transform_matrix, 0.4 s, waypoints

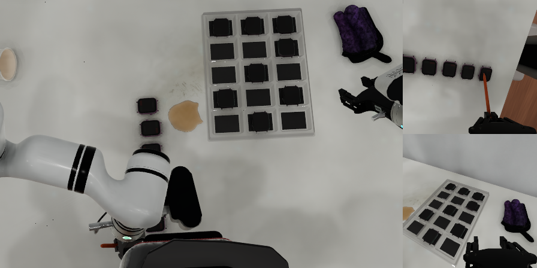R 382 -327 129, 56 26 -79, 43 -90 0, 45. L 116 139 111, -17 33 -93, -98 -15 12, 7. Camera 96 -9 1033, 23 -1 -97, -6 -100 0
right matrix: 0.713 0.428 0.555 0.382 0.338 -0.904 0.263 -0.327 0.614 0.001 -0.789 0.129; gripper: 0.045
left matrix: 0.093 -0.982 -0.167 0.116 -0.932 -0.145 0.333 0.139 -0.351 0.125 -0.928 0.111; gripper: 0.007

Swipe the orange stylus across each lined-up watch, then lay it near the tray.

right matrix: 0.713 0.430 0.554 0.381 0.340 -0.903 0.263 -0.326 0.614 0.001 -0.790 0.129; gripper: 0.044
left matrix: 0.080 -0.981 -0.177 0.107 -0.929 -0.137 0.343 0.136 -0.361 0.137 -0.922 0.103; gripper: 0.002
